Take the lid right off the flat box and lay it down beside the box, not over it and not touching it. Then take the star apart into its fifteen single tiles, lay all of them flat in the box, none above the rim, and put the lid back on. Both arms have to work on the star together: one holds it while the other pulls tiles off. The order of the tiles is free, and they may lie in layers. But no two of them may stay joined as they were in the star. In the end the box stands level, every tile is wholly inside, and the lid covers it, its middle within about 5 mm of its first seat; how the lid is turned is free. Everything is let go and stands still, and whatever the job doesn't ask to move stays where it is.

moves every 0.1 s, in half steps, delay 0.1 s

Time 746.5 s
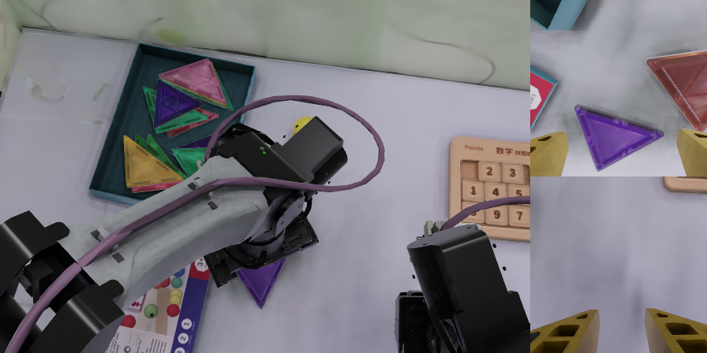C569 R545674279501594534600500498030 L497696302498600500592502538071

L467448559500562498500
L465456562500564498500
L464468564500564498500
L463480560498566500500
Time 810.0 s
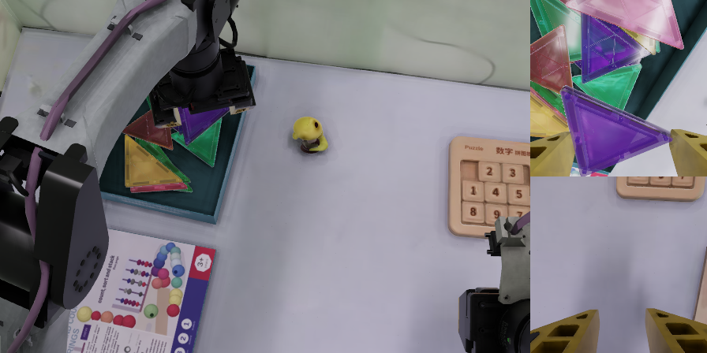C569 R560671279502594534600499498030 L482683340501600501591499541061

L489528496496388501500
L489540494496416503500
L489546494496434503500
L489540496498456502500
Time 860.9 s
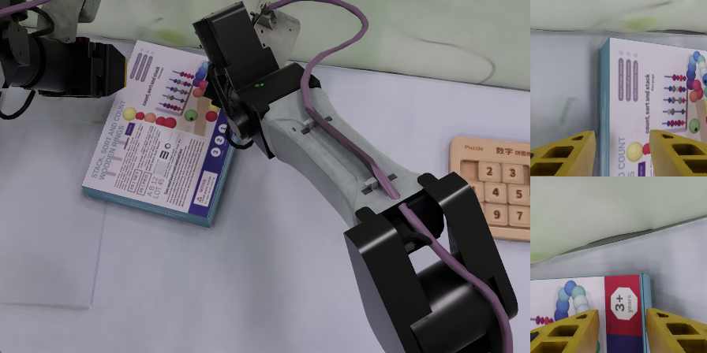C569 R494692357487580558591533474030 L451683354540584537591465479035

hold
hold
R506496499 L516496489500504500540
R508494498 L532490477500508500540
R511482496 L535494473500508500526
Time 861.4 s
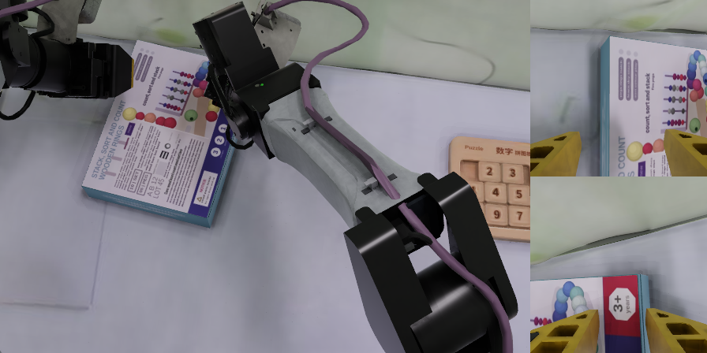C569 R494692357488580558591533473030 L451684354540584537591465479064

R513470495 L534494477502506500506
R513442493 L529498480
R509412494 L521508484
R508398498507500503540 L516514487506500501500
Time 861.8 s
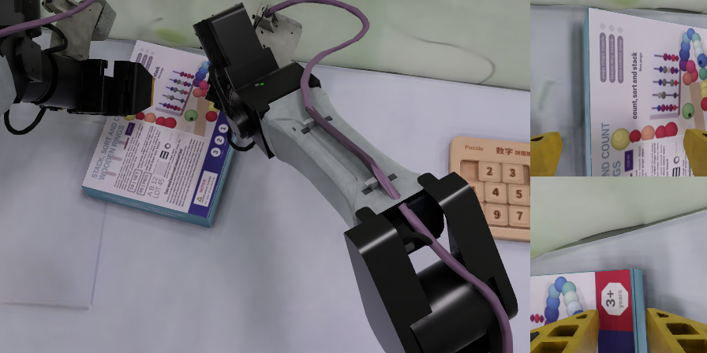C569 R495693356490582556591530472030 L455686349542585533591464478079

R510394498509500504540 L515516491508500500500
R528400488507500503530 L514516497510500500500
R543406479504500501510 L513518502511500502500
R562410474504500501505 L512514508511500502500
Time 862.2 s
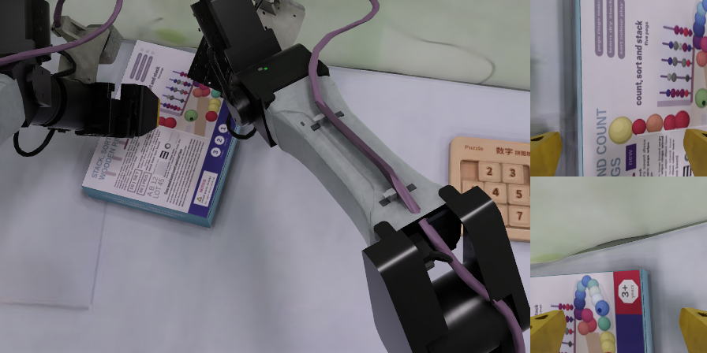C569 R496681355489582557591531472079 L456693344542585532591464478079

R575414467 L512510512511500502500
R570432464 L511506512509500502500
R564444461 L509502513507500503500
R555454461500492502500 L509496513
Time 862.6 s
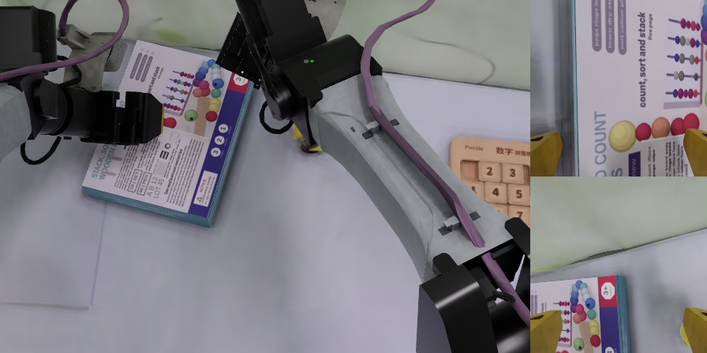C569 R507670352491580559590532470079 L456695345542584535591464477079

R551460459498492502500 L506496511
R535464471500492502500 L506496509
R528464474500494502500 L506496509
R524470475500494502500 L506496509
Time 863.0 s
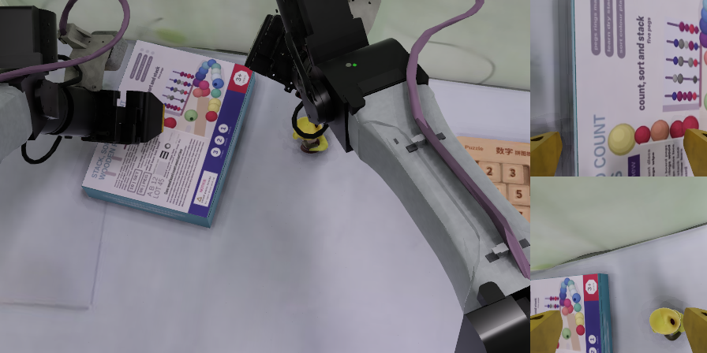C569 R514667349491581559590532471079 L457695345542584535590464477079

R525472473500494502500 L506496509
R528470474501494504500 L504496509
R522470477503494504500 L502496510
R519472480503494504500 L498496511
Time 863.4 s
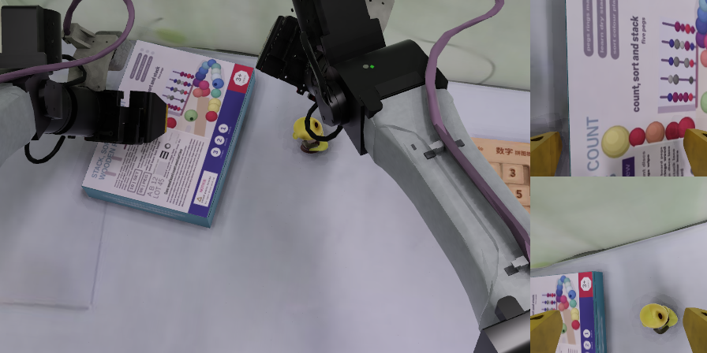C569 R517665347491581558590531471079 L458695345542584535591465477079

R516474479502494502500 L497498507
R518476478500494502500
R518474478
R515476481503496504500
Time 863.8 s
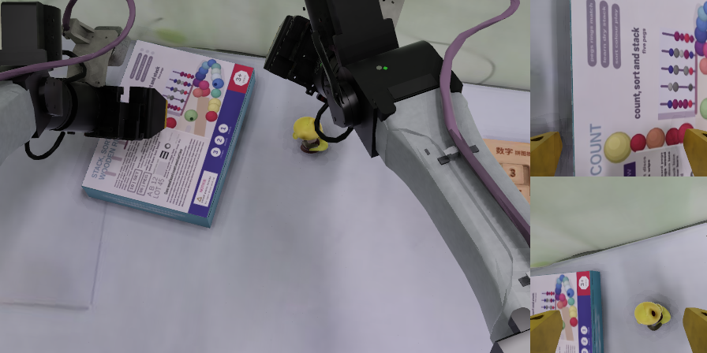C569 R519663346490581558591531471079 L457694346541584536591466476079

R509480484503496504500
R505482485503494504500
R504482487503494504500
R506482487503496504500
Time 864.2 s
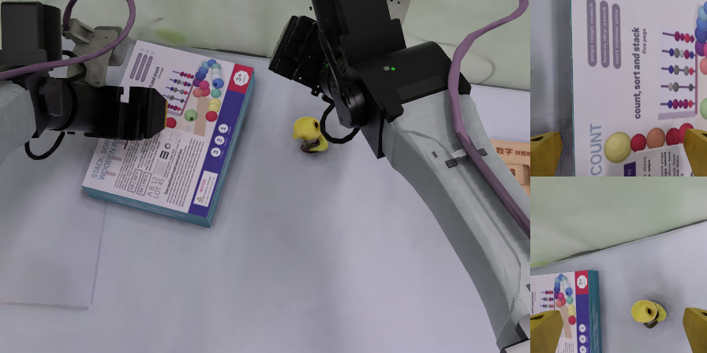C569 R520663346490581558591531471079 L457694346541584536591466476079

R506482487
R504484491
R501488496
hold
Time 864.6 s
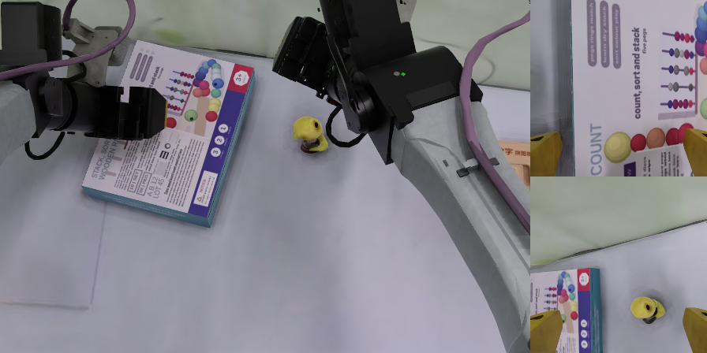C569 R520660344489580559590533473079 L457694346541584536591466476079

R500504500
R500504500
hold
hold
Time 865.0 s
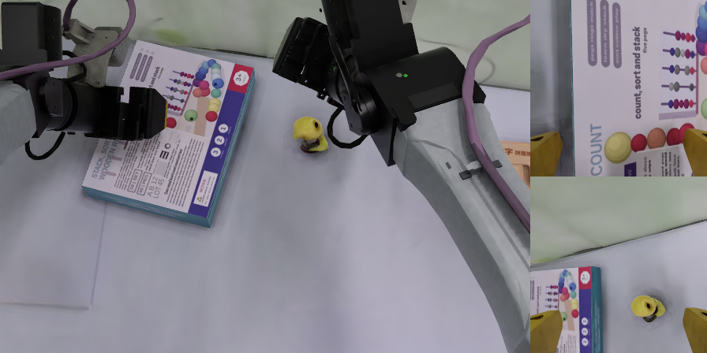C569 R520660344488580558590533473079 L457694346541584536591466477079

hold
L506500499
L510500498
L511500496
L513500495
L513502495
L513502493
L513502491
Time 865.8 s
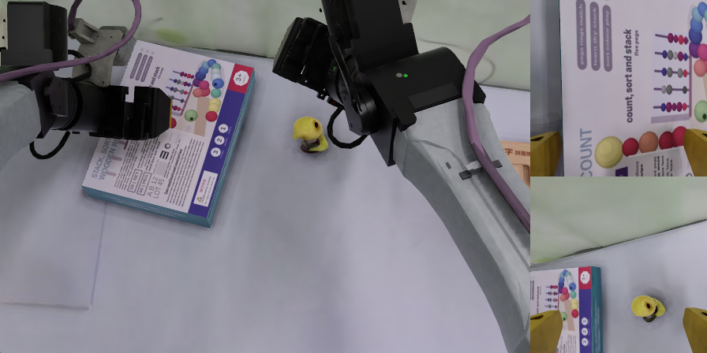C569 R520660344488580558591533473079 L459694347541584536591466476079

L515502491
L516502489
L518500488
L518500488
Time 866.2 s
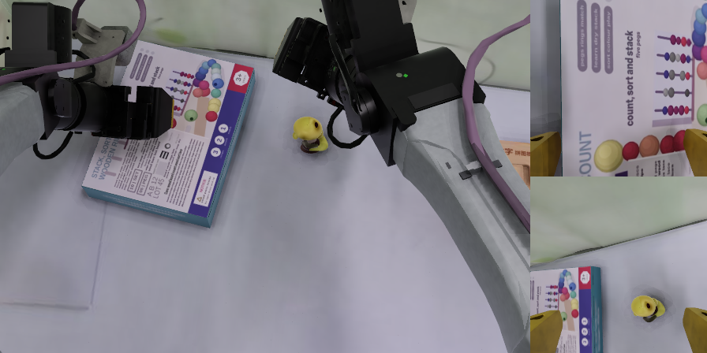C569 R520660344488580558591533473079 L459695347539584537592467477079

L518498486
L518498486
L518498486499504496500
L518496486499504496500
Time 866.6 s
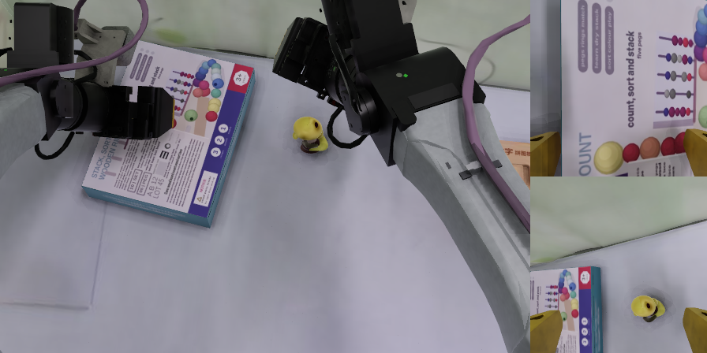C569 R520660344488580558591533473079 L459695347539584537592468478079

L518496486499504494500
L516494487497504494500
L514492487497504494500
L510492490
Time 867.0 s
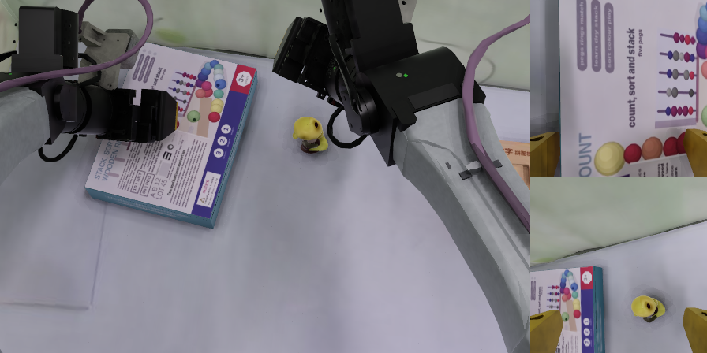C569 R520660344488580559590533473079 L460695346539584537592468477080

L507494493
L503494495
L500496498
hold
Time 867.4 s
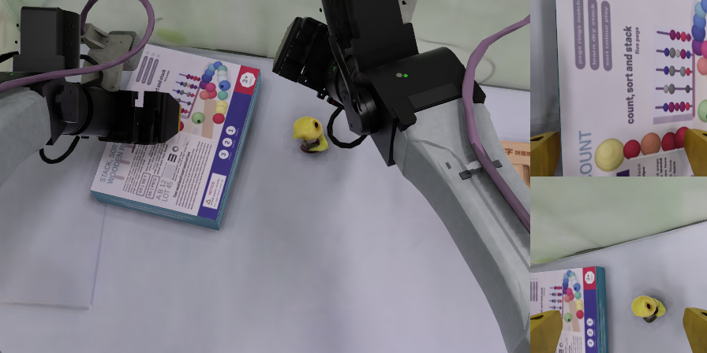C569 R520660344488580559590533473079 L461695345541584536591465477080

L498498502
L496498503
L496498503
L496498503
L497498505
L496498503
L496498503
L496498503
L496498503
L496498503
L496498503
L498498502
L489498508
L480496512
L478490512
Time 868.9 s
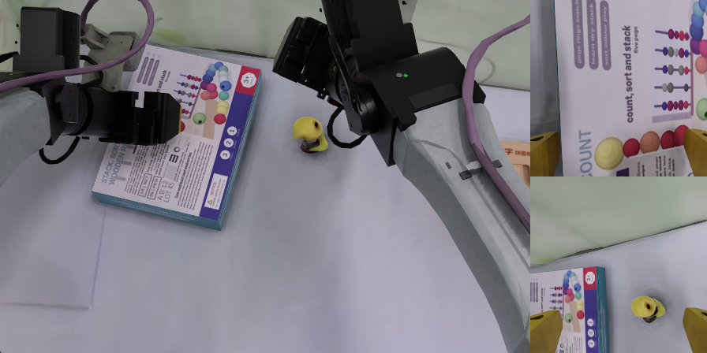C569 R520660344488580559590533473079 L462695345542584535591465477080

L474484515
L474472515503500506500
L474462515503500506500
L478452514503498507500
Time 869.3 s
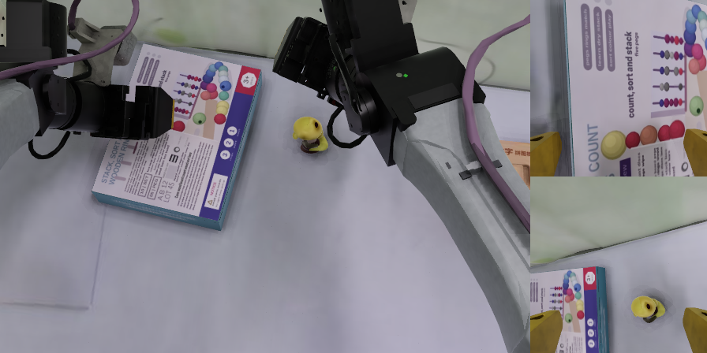C569 R520660344488580559590533473079 L460692345544583534590462477080

L480448512505498507500
L479450508503498507500
L477454507503498507500
L456446506502498508500
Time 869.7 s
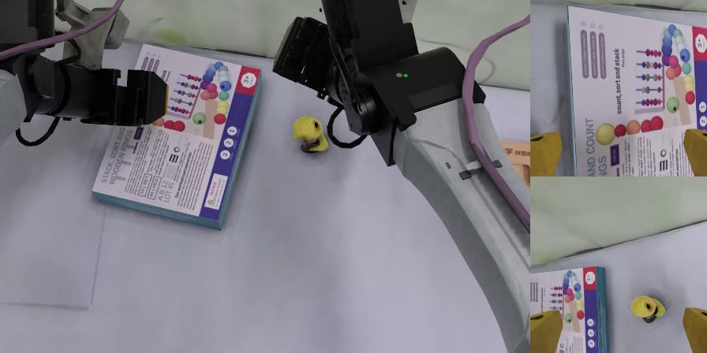C569 R520660344488580559590533473079 L459683346544583535589462476080

L442438505502498508500
L430434506502500508500
L427438502502500508500
L444460495499502506500
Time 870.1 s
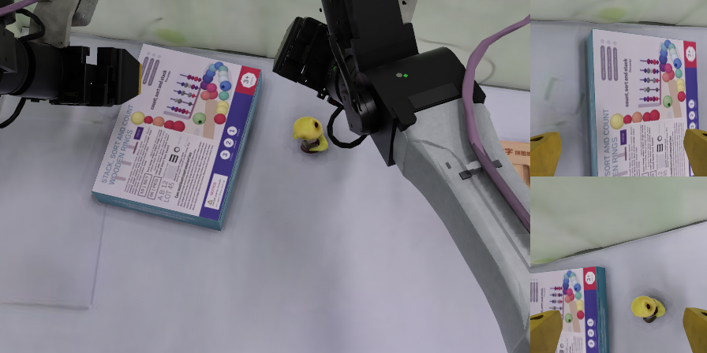C569 R520660344488580559590533473079 L452673347544582537590462477080

L457480490497504507500
L476496492497504507500
L485500497499504506500
L487500505502502508500
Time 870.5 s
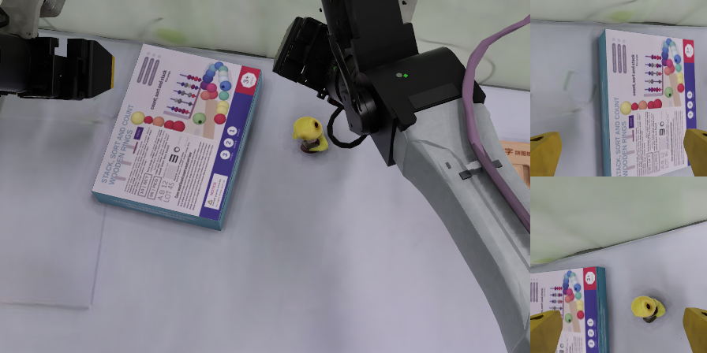C569 R520660344488580559590533473079 L447668346544583535589462477080

L485500509503500507500
L484500511503500507500
L484500511505500507500
L486500511503498507500
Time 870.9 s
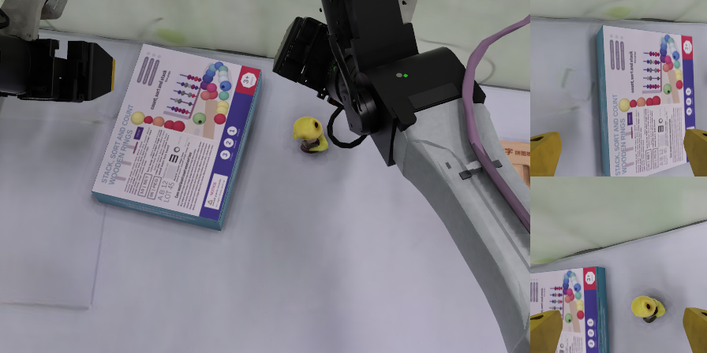C569 R520660344488580559590533473079 L447668345544583534589462476080

L487504509501498506500
L489504508501498506500
L491506506
L494508503
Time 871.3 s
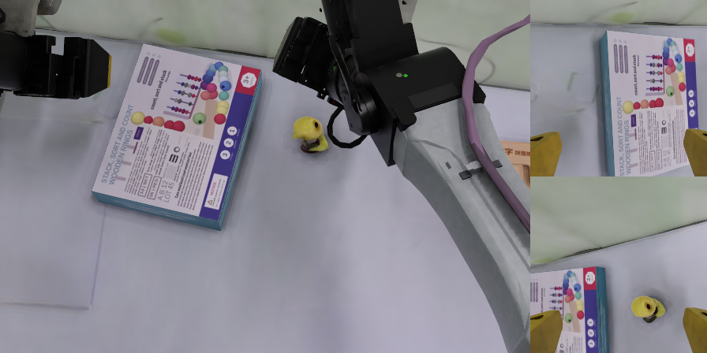C569 R520660344488580559590533473079 L446667346543583536590464476080

L496508503
L498508502
L500508500
L500506500
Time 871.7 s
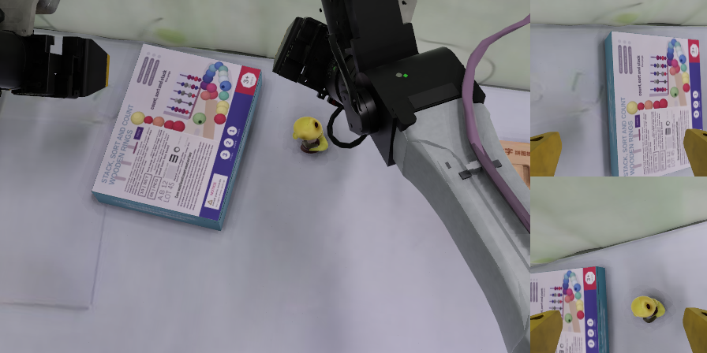C569 R520660344488580559591533473079 L445667347541583536591465476080

L502508500
L502508498
L502506498
L502506498
L502506498
L502504498
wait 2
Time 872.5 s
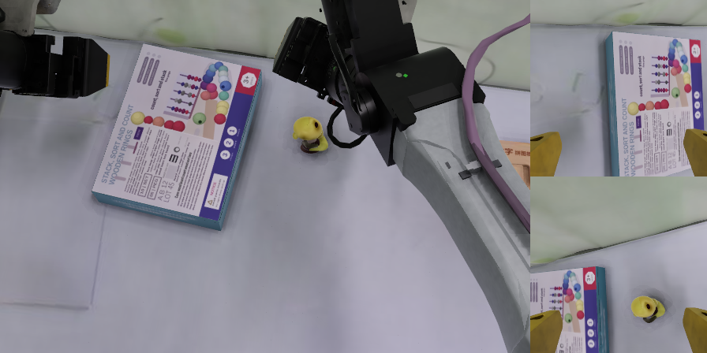C569 R520660344488580559591533473079 L445668347541584536591465476080

hold
hold
hold
hold
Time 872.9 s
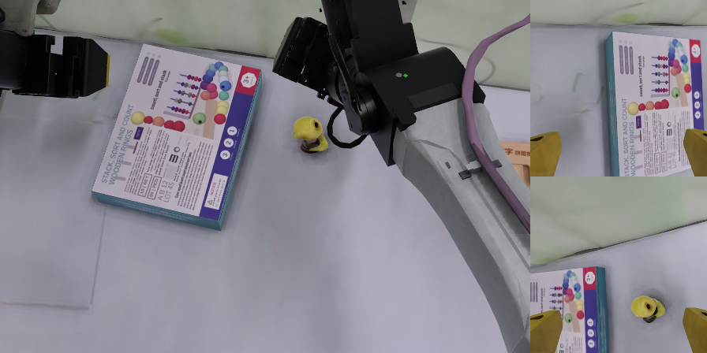C569 R520660344488580559591533473079 L445668347542584536591465476080

hold
hold
hold
hold
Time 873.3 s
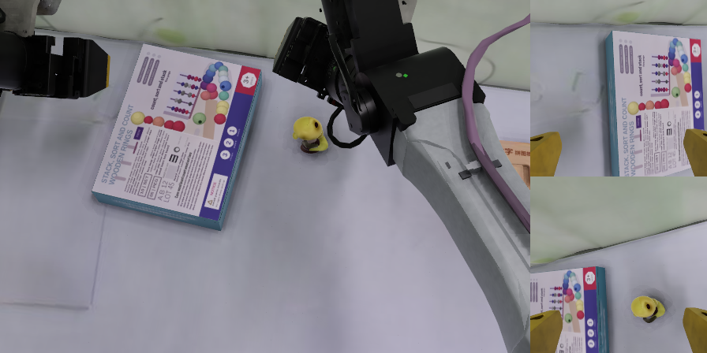C569 R520660344488580559591533473079 L445668347542584536591465476080

hold
hold
hold
hold
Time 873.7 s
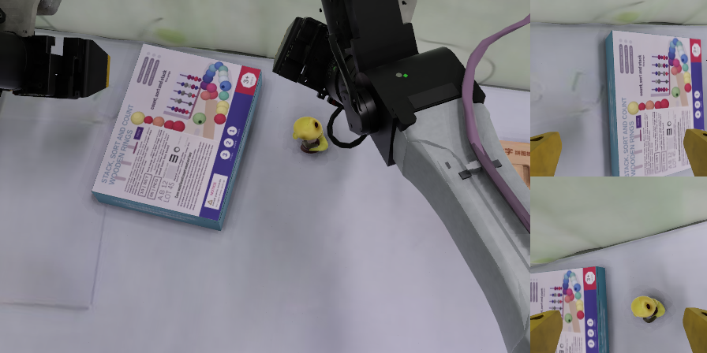C569 R520660344488580559591533473079 L445668347542584536591465476080

done
